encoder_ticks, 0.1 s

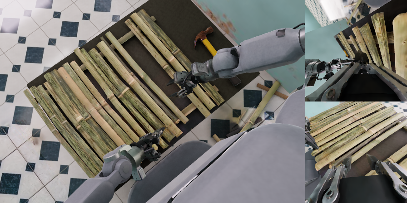R joints -11 19 -76 99 46 1 -9, 345 -210 88, 30 56 -77, 88 -47 1, 50. L joints 25 -50 69 -100 90 -11 5, 235 -89 81, 8 -77 -63, 42 60 -68, 2. Camera 140 43 1157, 19 -15 -97, -62 -78 0
1926,2260,1178,3177,2573,2060,1943,50,2336,1483,2831,909,3071,1927,2102,2

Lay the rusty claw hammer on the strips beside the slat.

1888,2229,1200,3177,2605,2072,1975,50,2361,1460,2794,915,3009,1900,2137,0
